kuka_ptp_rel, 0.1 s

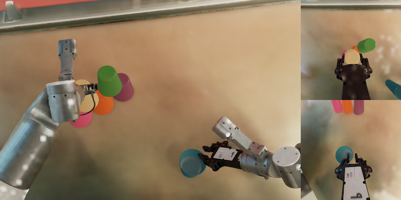R joints 8 61 -22 -118 56 48 15, 403 -166 106, 44 56 -70, 69 -71 -13, 22. L joints -70 29 62 -77 -119 48 67, 625 160 191, 58 -1 -81, -2 -100 -1, 57. Camera 177 32 974, 43 -7 -90, -16 -99 0

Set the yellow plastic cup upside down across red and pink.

R: PTP_REL {A1 0.74, A2 -1.50, A3 -1.82, A4 1.40, A5 -1.65, A6 -0.72, A7 0.00}
L: PTP_REL {A1 -0.70, A2 -0.31, A3 2.22, A4 1.39, A5 1.53, A6 -0.90, A7 -2.95}
L: GRIP(41.7)
